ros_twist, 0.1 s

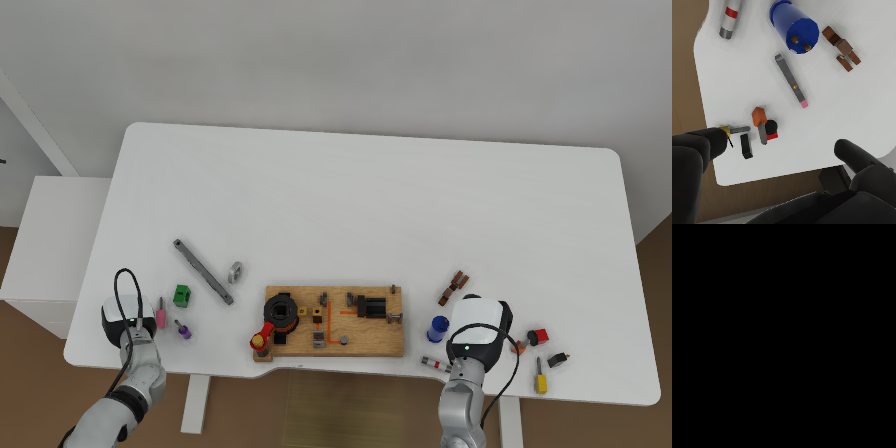R 308 -288 166, 29 -42 -86, 96 10 27, 85, tips -8 59 198, -15 164 200, -17 98 120, -37 101 116, -58 103 121. L 328 356 45, -5 25 -97, 97 25 1, 31, tips -6 80 199, -5 126 203, 5 92 124, 26 97 121, 46 101 126. Camera -3 -30 1193, 45 0 -89, 0 -100 0

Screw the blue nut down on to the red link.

right_twist: {linear: {x: 0.000, y: 0.000, z: 0.000}, angular: {x: 0.00, y: 0.00, z: 0.00}}
right_gripper: {position: 0.090}
right_thumb: {thumb_x: 0.000, thumb_y: 0.000, thumb_z: 0.000}
right_index: {index_x: 0.000, index_y: 0.000, index_z: 0.000}
right_middle: {middle_x: 0.000, middle_y: 0.000, middle_z: 0.000}
right_ring: {ring_x: 0.000, ring_y: 0.000, ring_z: 0.000}
right_little: {little_x: 0.000, little_y: 0.000, little_z: 0.000}
left_twist: {linear: {x: -0.122, y: -0.077, z: 0.060}, angular: {x: 0.03, y: -0.03, z: -0.41}}
left_gripper: {position: 0.000}
left_thumb: {thumb_x: 0.000, thumb_y: 0.000, thumb_z: 0.000}
left_index: {index_x: 0.000, index_y: 0.000, index_z: 0.000}
left_middle: {middle_x: 0.000, middle_y: 0.000, middle_z: 0.000}
left_ring: {ring_x: 0.000, ring_y: 0.000, ring_z: 0.000}
left_little: {little_x: 0.000, little_y: 0.000, little_z: 0.000}
